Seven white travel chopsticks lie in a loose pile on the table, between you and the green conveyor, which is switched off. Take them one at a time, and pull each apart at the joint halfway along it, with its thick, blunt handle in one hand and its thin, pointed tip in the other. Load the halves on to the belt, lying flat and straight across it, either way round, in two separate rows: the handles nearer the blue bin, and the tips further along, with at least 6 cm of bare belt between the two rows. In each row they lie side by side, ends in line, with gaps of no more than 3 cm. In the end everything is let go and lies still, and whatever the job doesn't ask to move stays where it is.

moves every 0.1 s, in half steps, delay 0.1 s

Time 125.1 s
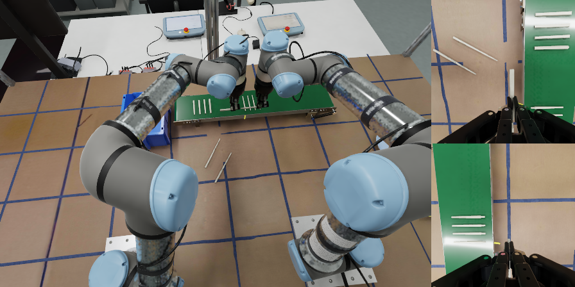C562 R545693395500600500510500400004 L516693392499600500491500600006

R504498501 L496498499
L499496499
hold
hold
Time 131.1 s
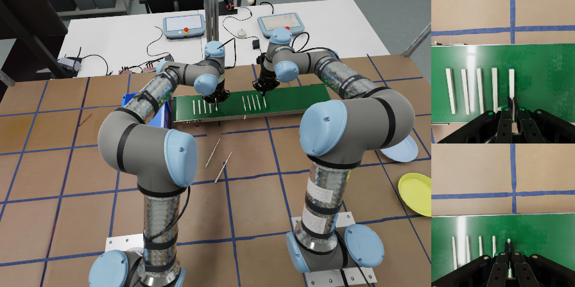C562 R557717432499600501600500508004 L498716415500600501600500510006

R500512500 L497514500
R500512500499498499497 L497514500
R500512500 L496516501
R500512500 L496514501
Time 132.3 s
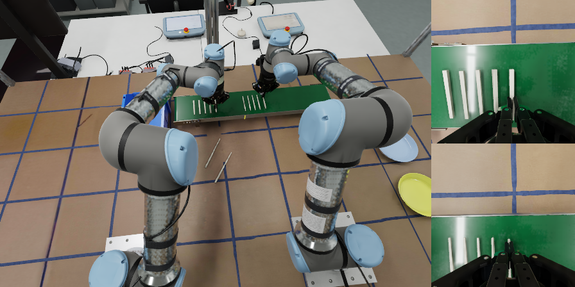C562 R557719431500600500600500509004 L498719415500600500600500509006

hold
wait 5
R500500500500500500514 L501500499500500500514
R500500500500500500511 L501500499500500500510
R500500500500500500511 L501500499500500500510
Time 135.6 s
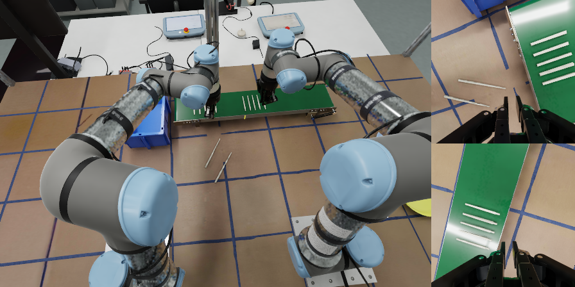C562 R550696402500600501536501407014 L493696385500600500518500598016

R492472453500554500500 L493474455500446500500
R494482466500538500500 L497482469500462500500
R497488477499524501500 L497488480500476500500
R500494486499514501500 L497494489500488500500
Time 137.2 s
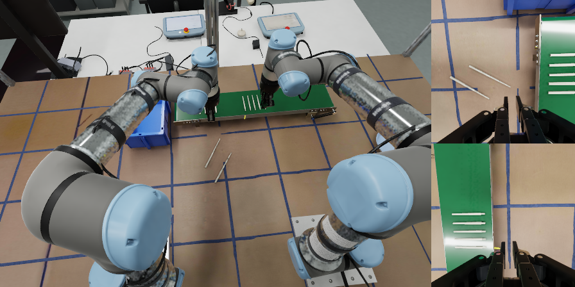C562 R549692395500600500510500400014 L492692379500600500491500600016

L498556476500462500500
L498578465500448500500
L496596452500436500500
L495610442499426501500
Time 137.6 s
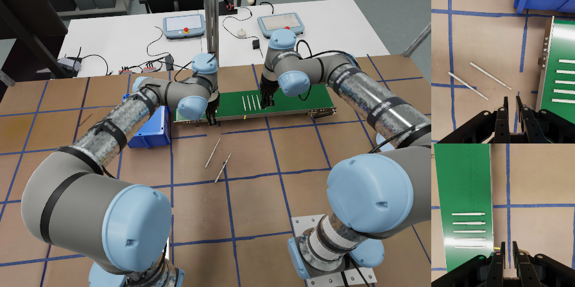C562 R549692395500600500510500400014 L492699376500600500475500597016

L492618431499418501500
L490624421499412501500
L488624414499410501500
L485620408500410500500
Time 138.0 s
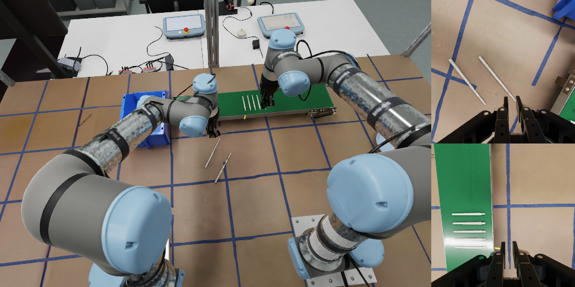C562 R549692395500600500510500400014 L491711369499600499448500585016

L485610408500414500500
L483600411500420500500
L484586418500428500500
L486568431500442500500
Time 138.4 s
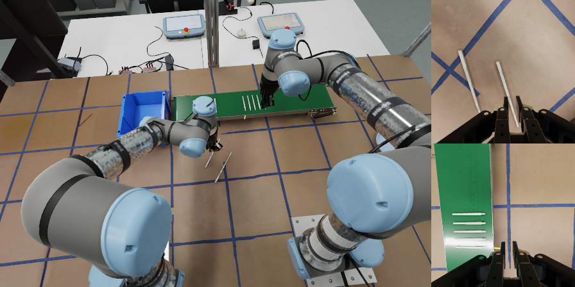C562 R549692395500600500510500400014 L490725358499600499421500561016

L489550448500456500500
L492532465500472500500
L495518479500484500500
L497510489500492500500
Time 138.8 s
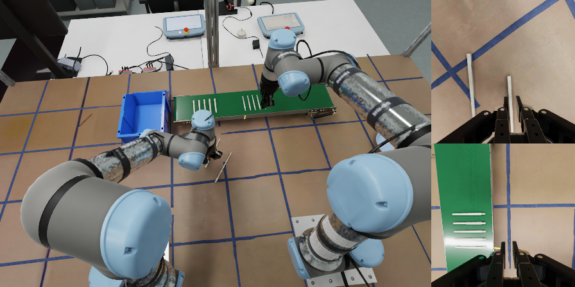C562 R549692395500600500510500400014 L488732351499600499410500543016

L498506493
L499504496
hold
hold
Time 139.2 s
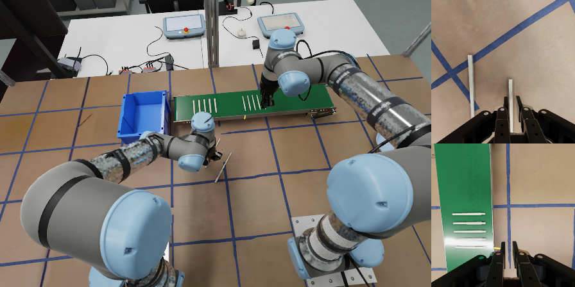C562 R549692395500600500510500400014 L488733351499600499409500542016

hold
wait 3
R500500500499500499508 L501504501
R500500500499500499508 L501508501
R500500500500500500508 L501512501
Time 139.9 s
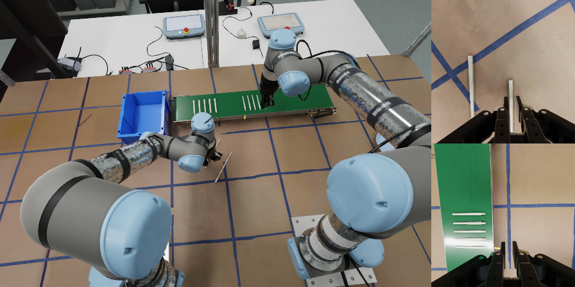C562 R549692395500600500510500400014 L488733351500600499409500542016

R500500500500500500508 L500516500
L500516500
L500516500
L500516500
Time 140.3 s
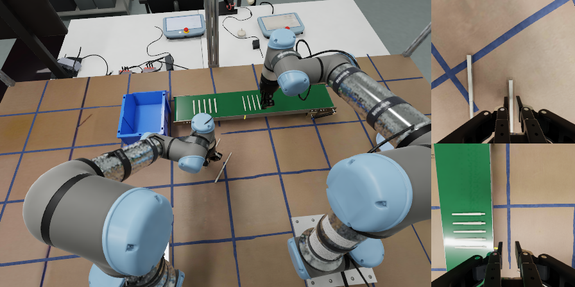C562 R549692395500600500510500400022 L488734351500600499409500542016

L499514499
L499514499
L499512499
L499512499
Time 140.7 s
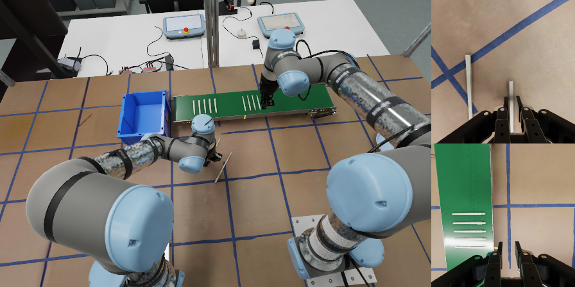C562 R549692396500600500510500400022 L488735351500600499409500542016

L500512500
L500512500
L500512500
L499512499
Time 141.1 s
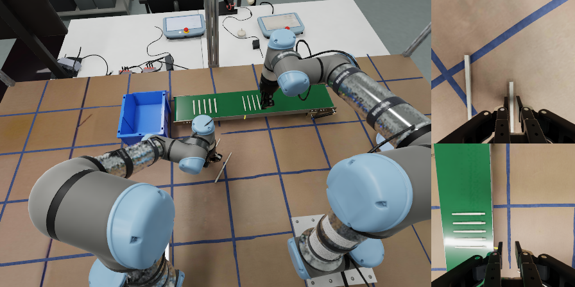C562 R549692395500600500510500400022 L488737351500600499409500542016

L499512499
L499512499
L499510499
L500510500
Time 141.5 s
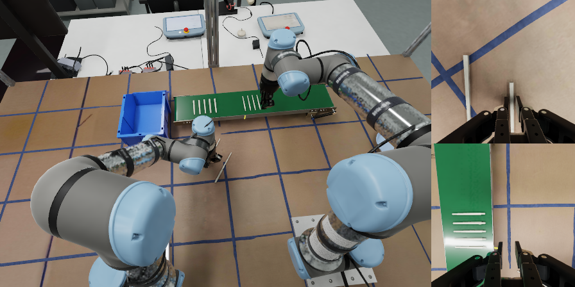C562 R549692395500600500510500400022 L488738351500600499409500542016

L500508500
L500506500
L500504500
hold
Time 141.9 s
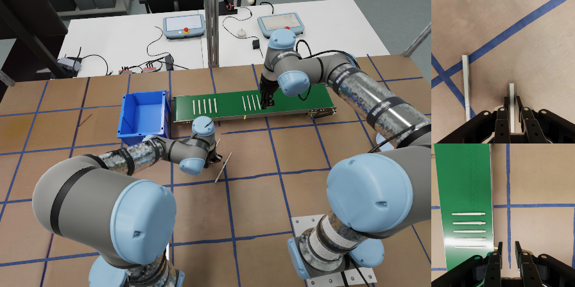C562 R549692395500600500510500400022 L488739350499600499409500542016

hold
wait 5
L500500500500500500484
L500500500500500500484
L500500500500500500484
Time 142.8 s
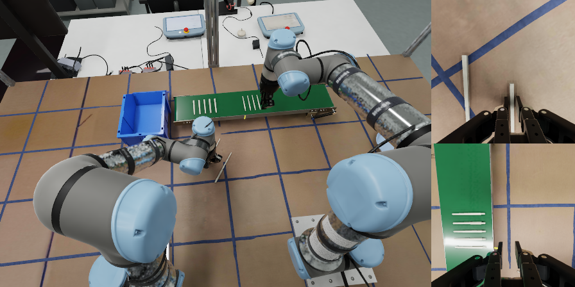C562 R549692395500600500510500400022 L488739350499600499409500542016

hold
L500500500500500500492
L500500500500500500495
L500478500500500500495
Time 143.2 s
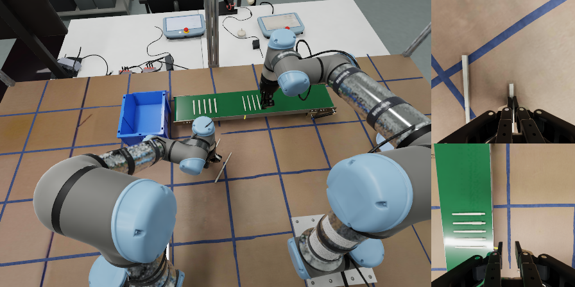C562 R549692395500600500510500400022 L488739350499600499409500542005

L501456501500500500495
L509446511500506500495
L516442521500512500495
L535436542501530499495
L552428561501544499495
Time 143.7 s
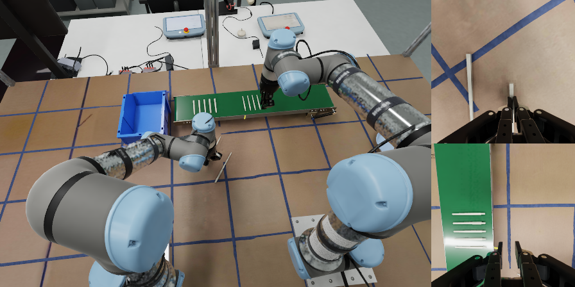C562 R549692395500600500510500400022 L489733352499600498410500545005

L567422578501558499495
L577416588501564499495
L581416592501568499495
L584414595501570499495
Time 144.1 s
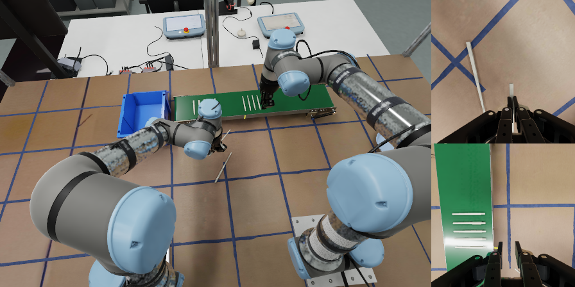C562 R549692395500600500510500400022 L496724360500600499421500562005

L585414596501570499495
L585414596500572500495
L585414596500572500495
L585414596500572500495
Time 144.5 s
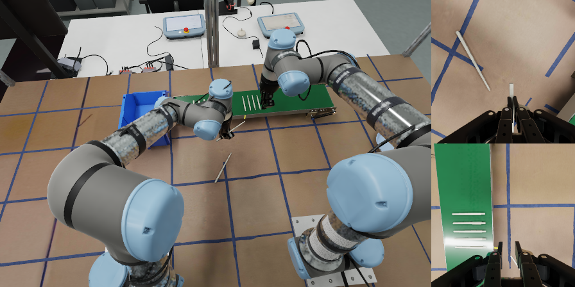C562 R549692395500600500510500400022 L506714372500600500442500582005

L585414596500572500495
L585414596500570500495
L578420586500564500495
L569428578500558500495
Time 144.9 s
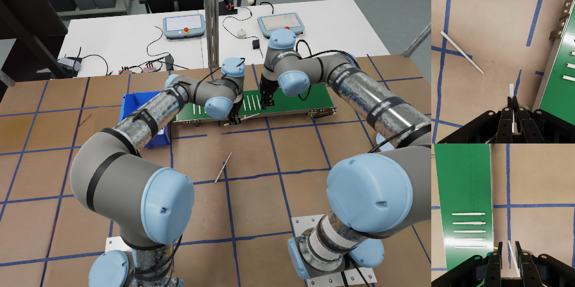C562 R549692395500600500510500400022 L517703385500600500472500596005

L552432556500542500495
L536436537500530500495
L522448521500518500495
L513460510500510500495
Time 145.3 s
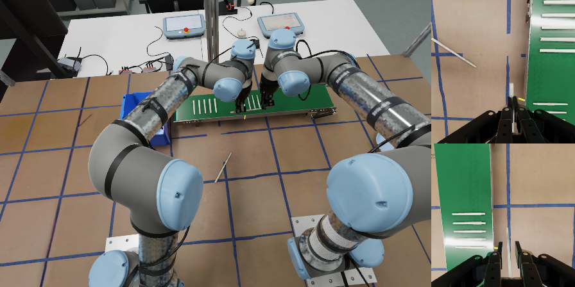C562 R549692395500600500510500400022 L522695392500600500488500599005

L507474504
L504484501
L503492500
L503496500
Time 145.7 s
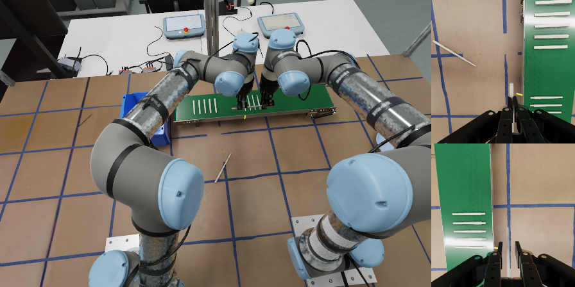C562 R549692395500600500510500400022 L523691393500600500491500600005

hold
hold
hold
hold
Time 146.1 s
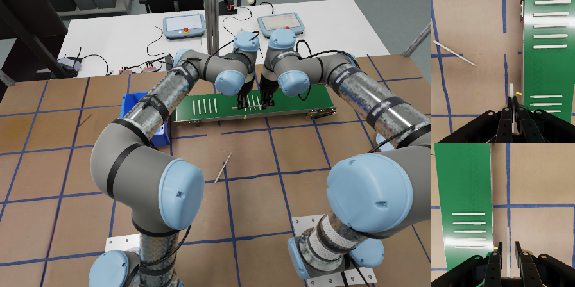C562 R549692395500600500510500400022 L524691393500600500491500600005

hold
R500500500500500500478
R500500503500500500478
R500500503500500500478
hold
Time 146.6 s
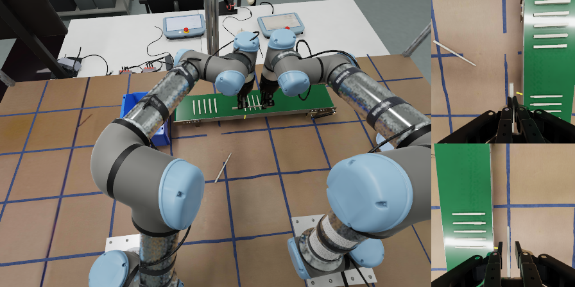C562 R549692395500600500510500400017 L524691393500600500491500600005

R500500503501500499489
hold
R501500501 L496500499
R504500501 L496500499
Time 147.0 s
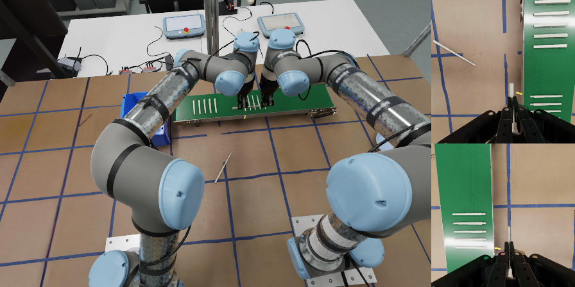C562 R549692396500600500510500400004 L524691393500600500491500600005

R506500500 L493500499
R507500501 L490498499
R508500500 L490498499
R508500500 L490496499
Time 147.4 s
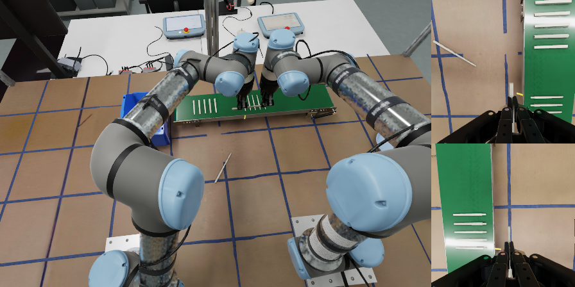C562 R550692396501600501510501400004 L523692393500600500491500600005

R510500498 L490496499
R510500498 L490494502
R510498498 L490494502
R510498498 L490494502
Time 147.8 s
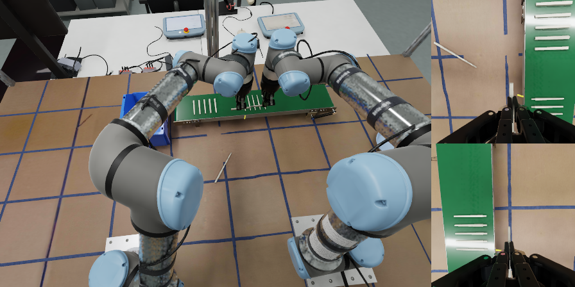C562 R551692396501600501510501400004 L522692392500600500491500600005

R508498497 L490494502
R507500496 L493494502
R506500497 L493494502
R503500497 L496494501
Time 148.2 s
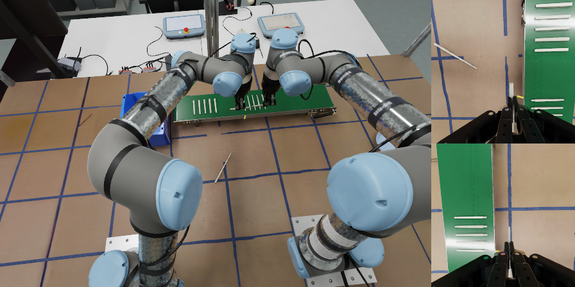C562 R552692396501600501510501400004 L521692392500600500491500600005

L496494501
L499494501
L499496501
hold
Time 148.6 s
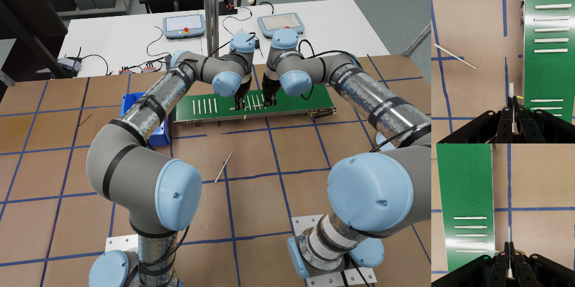C562 R552692396501600501510501400004 L521691392500600500491500600005

hold
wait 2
R503508508499488501497 L496508507500512500495
R507514518500474500497 L490514516500526500495
R509518522500468500497 L488518521500532500495
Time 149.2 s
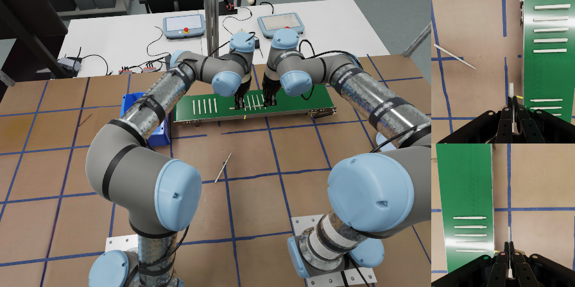C562 R552692396500600501511500401004 L521691393500600500492500600005

R512522531500460500497 L485524527500540500495
R511524535500454500497 L484528531500546500495
R511522535500456500497 L484528529500544500495
R511524535500454500497 L482528530500546500495
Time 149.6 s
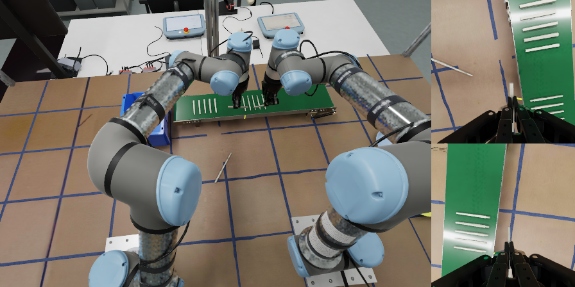C562 R553695399500600500526500404004 L519693395500600500508500600005

R512526537500452500497 L482530530500548500495
R511524535500456500497 L484528529499544501495
R512524537500454500497 L484528531499546501495
R512526537500452500497 L484530531499548501495
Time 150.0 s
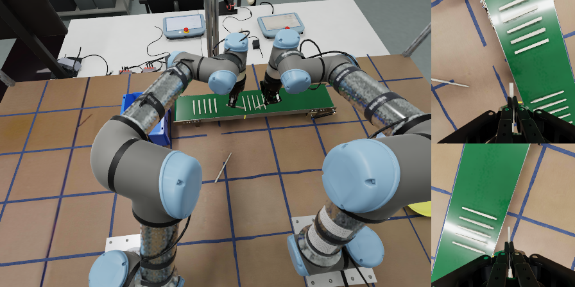C562 R555698403500600500547500411004 L517697399500600500529500596005

R511524535500456500497 L484528529499544501495
R512524537500454500497 L482530530500546500495
R512526537500452500497 L481530532500548500495
R511524535500456500497 L482528530500544500495
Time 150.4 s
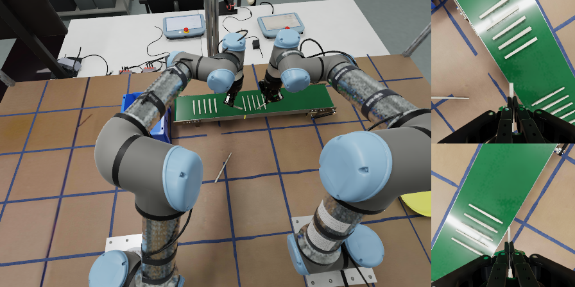C562 R556700407500600500561500421004 L515699402500600500545500589005

R512524537500454500497 L482528530500548500495
R512526537500452500497 L482530530500548500495
R511524535501456501497 L484528529499546501495
R512526537501452501497 L482530530499546501495
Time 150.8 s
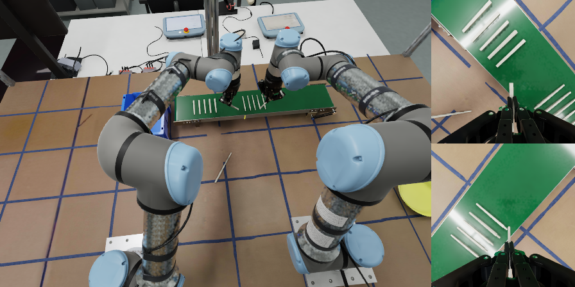C562 R558703411500600500577500436004 L512702406500600501563500577005

R512526537501452501497 L481530532499548501495
R511524535501456499497 L482528527497544500495
R512524537501454499497 L481530529499546499495
R512526537501452499497 L481530532499548499495
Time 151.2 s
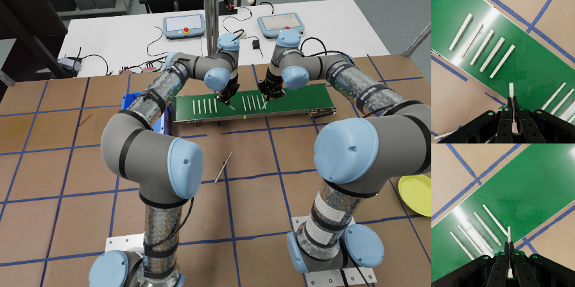C562 R559706414500600500586500449004 L511705410500600500575500566005

R511524535500456500497 L484528529500546500495
R512524537500454500497 L482528530500546500495
R511524535500454500497 L484528529500546500495
R511524535500454500497 L484528529499544501495
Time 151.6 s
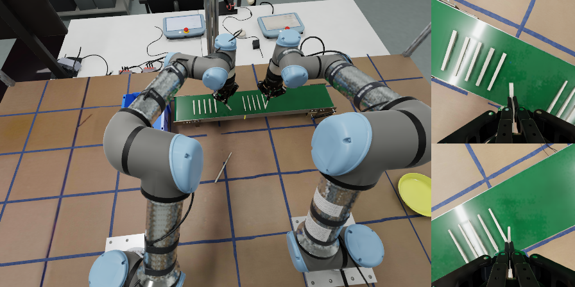C562 R560709418500600500594500467004 L508708413500600500587500550005

R511524532500456500497 L484528529499544501495
R509522531500460500497 L484526526499540501495
R509520528500464500497 L485526522499538501495
R508518527500466500497 L486524520500534500495
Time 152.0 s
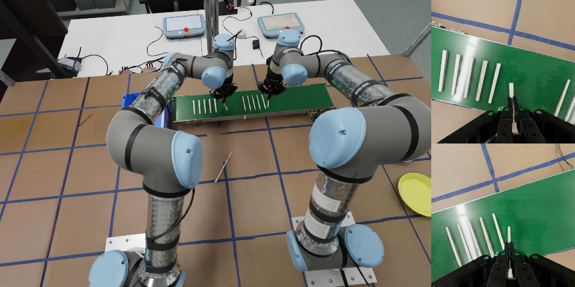C562 R562712422500600500599500487004 L506711417500600500595500532005

R507516521500474500497 L489520517500526500495
R506516520500476500497 L490518516500522500495
R506516517500480500497 L492518514500520500495
R505516515500482500497 L493518513500518500495
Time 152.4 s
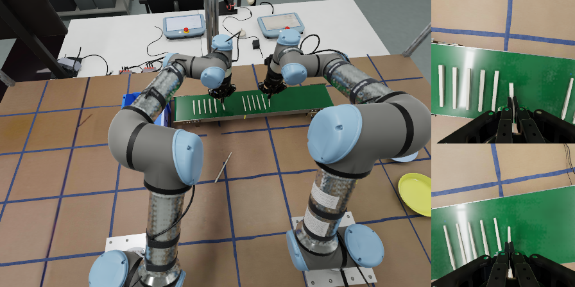C562 R562713424500600500600500498004 L505713419500600500598500521005

R505514515500484500497 L493518510500518500495
R505514515501484501497 L493518510500516500495
R503512514501486501497 L495516509499516501495
R503510511501488501497 L496514507499512501495
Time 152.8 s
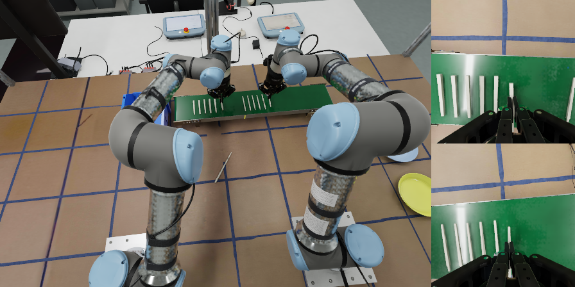C562 R563715426500600500600500504004 L504714420500600501599500514005

R502510510500492500497 L497514506499508501495
R502510507 L497514503
R500510506 L499514501
R501510504 L499514501
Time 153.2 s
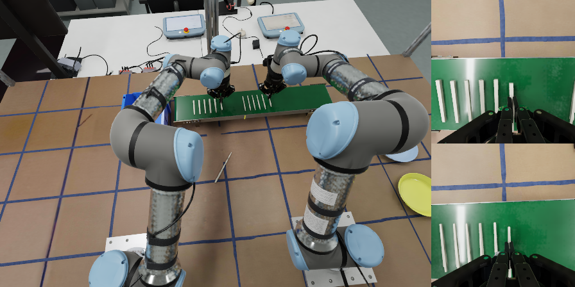C562 R563716426499600500600501508004 L504715421500600500599500510005

R501510504 L499514501
R501510504 L499514501
R501512504 L500514500
R500512503 L500514500
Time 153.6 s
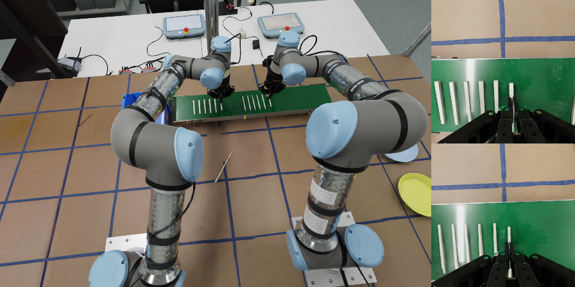C562 R563717427499600500600501508004 L504716421500600500599500510005

R500512503501498499497 L499516499499502499495
R500512503 L499516499
R500512503 L499516499
R499512501 L500516497
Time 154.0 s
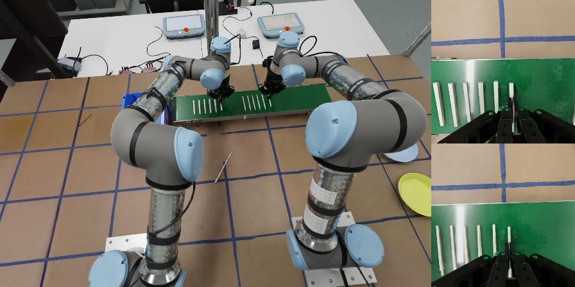C562 R563718427500600500600500509004 L504717421500600500600500510005

R499512501 L500516497
R500510500 L500514497
R500508500 L501512499
R500508500 L500510500
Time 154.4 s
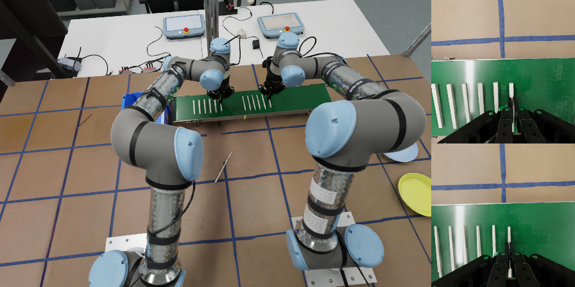C562 R563718427500600500600500509004 L504718421500600500600500509005

R499506501 L500508500
R499506501 L500506500
R499504501 L500504500
hold
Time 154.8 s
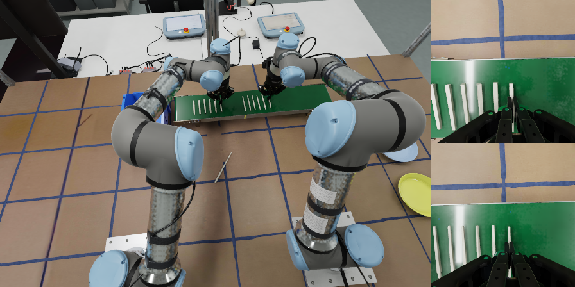C562 R563719427500600500600500509004 L504719421500600500600500509005

hold
hold
hold
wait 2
R500498500500500500514 L500498500500500500514
